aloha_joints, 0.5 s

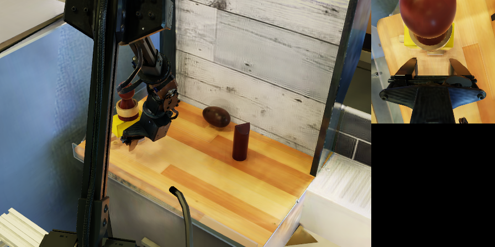R joints 27 34 17 42 30 96, 312 215 28, 8 38 -92, 97 -24 -1, 50. Camera -185 -262 601, 62 48 -62, 61 -79 0
[0.477, 0.589, 0.299, 0.734, 0.519, 1.676, 0.90]

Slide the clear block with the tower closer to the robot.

[0.482, 0.598, 0.287, 0.762, 0.504, 1.652, 0.81]
